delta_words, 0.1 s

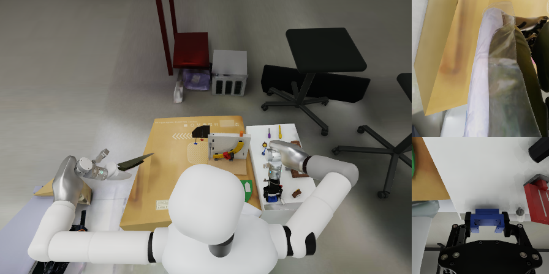R 315 1225 463, 3 88 -47, 100 1 8, 43. L -406 1137 527, 47 86 21, 83 -51 23, 70. Camera 1250, -1 83 56, 100 1 0

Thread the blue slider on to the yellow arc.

R up 5 near 1 tipaway 8 tipleft 1 close 43 L right 0 tipaway 0
